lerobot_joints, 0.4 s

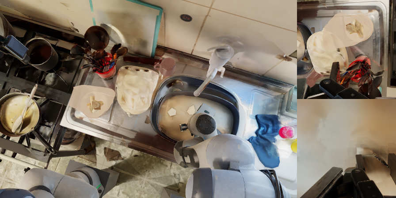R joints 14 17 -6 -157 -23 181 2, 400 -152 143, 13 0 -99, -50 87 -6, 33. L joints 0 -18 28 -95 -2 68 26, 332 435 694, -10 -23 -97, 0 97 -23, 88. Camera 186 -1 1368, 22 7 -97, 30 -95 0
{"right_j1.pos": 13.9, "right_j2.pos": 16.7, "right_j3.pos": -5.7, "right_j4.pos": -156.8, "right_j5.pos": -23.4, "right_j6.pos": 181.5, "right_j7.pos": 2.0, "right_grip.pos": 38, "left_j1.pos": 0.4, "left_j2.pos": -18.3, "left_j3.pos": 28.0, "left_j4.pos": -94.7, "left_j5.pos": -1.7, "left_j6.pos": 67.9, "left_j7.pos": 26.4, "left_grip.pos": 100}

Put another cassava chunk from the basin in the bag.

{"right_j1.pos": 6.5, "right_j2.pos": -7.8, "right_j3.pos": 12.5, "right_j4.pos": -164.2, "right_j5.pos": 1.4, "right_j6.pos": 162.7, "right_j7.pos": -6.9, "right_grip.pos": 0, "left_j1.pos": 0.4, "left_j2.pos": -18.3, "left_j3.pos": 28.0, "left_j4.pos": -94.7, "left_j5.pos": -1.7, "left_j6.pos": 67.9, "left_j7.pos": 26.4, "left_grip.pos": 100}
